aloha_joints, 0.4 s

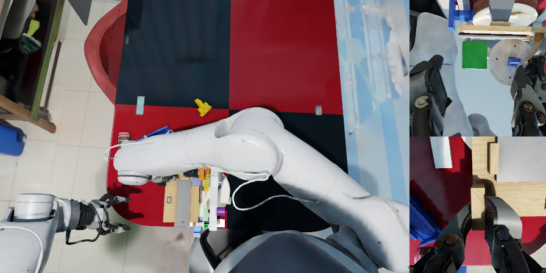R joints 23 -105 -51 -63 -132 -7 -67, 388 11 114, -16 -17 -97, -75 66 1, 13. L joints -30 -67 72 -74 -108 38 -68, 366 180 179, -46 -52 -72, 77 -64 -3, 68. Camera 253 -33 994, 17 -14 -97, -64 -77 0
[-0.530, -1.166, 1.251, -1.297, -1.892, 0.665, -1.185, 0.57, 0.395, -1.825, -0.892, -1.100, -2.297, -0.126, -1.173, 0.11]

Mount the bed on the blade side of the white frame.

[-0.530, -1.166, 1.251, -1.297, -1.892, 0.665, -1.185, 0.56, 0.429, -1.746, -0.871, -1.260, -2.322, -0.178, -0.984, 0.05]
